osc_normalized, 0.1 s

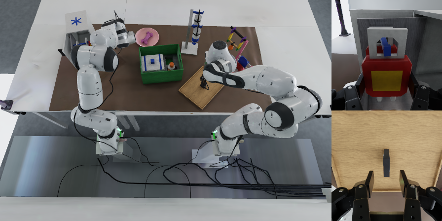R 332 -259 118, 0 0 -100, 74 -67 0, 44. L 585 572 125, -12 97 -20, 99 12 0, 66. Camera -310 20 1193, 36 -1 -93, 1 -100 1

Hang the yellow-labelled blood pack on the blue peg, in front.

[0.000, 0.001, -0.060, 0.000, 0.000, 0.000, 0.00, -0.013, 0.055, -0.005, 0.005, 0.001, 0.003, 0.42]
